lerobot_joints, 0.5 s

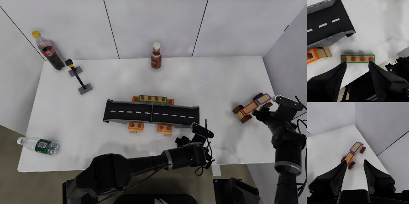R joints -28 58 -42 2 31 -3, 270 -436 177, 66 -31 -68, -43 -90 -1, 47. L joints -77 121 -104 19 64 -54, 166 -151 70, 29 -18 -94, -52 -85 0, 58. Camera 2 13 852, 43 -1 -90, -2 -100 0
{"right_j1.pos": -27.8, "right_j2.pos": 57.8, "right_j3.pos": -42.4, "right_j4.pos": 1.6, "right_j5.pos": 31.5, "right_j6.pos": -2.9, "right_grip.pos": 47, "left_j1.pos": -76.7, "left_j2.pos": 121.4, "left_j3.pos": -103.6, "left_j4.pos": 18.9, "left_j5.pos": 64.2, "left_j6.pos": -53.9, "left_grip.pos": 59}

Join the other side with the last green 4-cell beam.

{"right_j1.pos": -27.8, "right_j2.pos": 57.8, "right_j3.pos": -42.5, "right_j4.pos": 1.7, "right_j5.pos": 31.5, "right_j6.pos": -2.8, "right_grip.pos": 48, "left_j1.pos": -76.3, "left_j2.pos": 121.4, "left_j3.pos": -102.7, "left_j4.pos": 18.9, "left_j5.pos": 63.0, "left_j6.pos": -53.8, "left_grip.pos": 58}
